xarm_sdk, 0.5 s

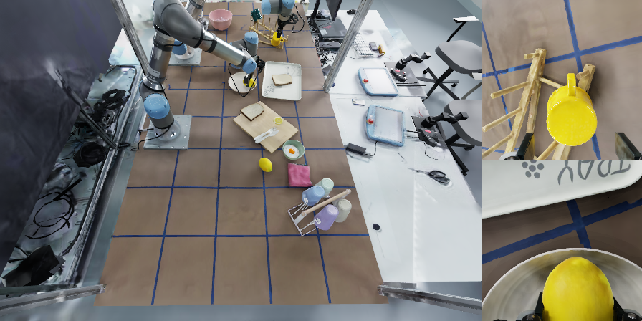R 485 28 33, -1 0 -100, -33 -94 0, 56. L 709 435 148, 0 51 -86, -21 -84 -50, 78. Camera 423 -1126 1010, 1 49 -87, 100 0 1
right.set_servo_cartesian([484.7, 28.1, 33.3, 180.0, 0.5, -19.4])
right.set_gripper_position(543)
left.set_servo_cartesian([709.4, 434.7, 148.2, -149.9, 6.0, -10.3])
left.set_gripper_position(754)

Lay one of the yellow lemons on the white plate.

right.set_servo_cartesian([486.0, 27.0, 34.4, 180.0, 0.4, -19.5])
right.set_gripper_position(719)
left.set_servo_cartesian([709.4, 434.6, 148.2, -149.8, 6.0, -10.2])
left.set_gripper_position(752)
